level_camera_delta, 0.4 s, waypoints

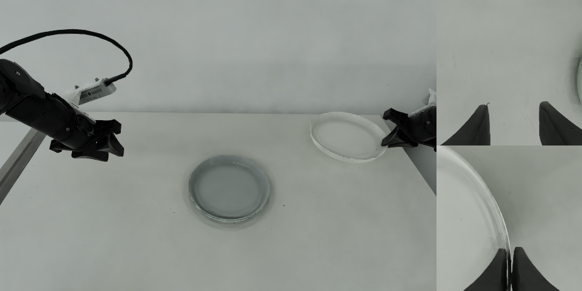R 416 438 469, -21 89 41, 85 37 -36, 2. L -211 398 385, 37 88 30, 92 -38 -2, 30. Camera 523, 1 70 72, 100 -2 0

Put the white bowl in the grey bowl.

R331503456500464502498 L500500500500500500501
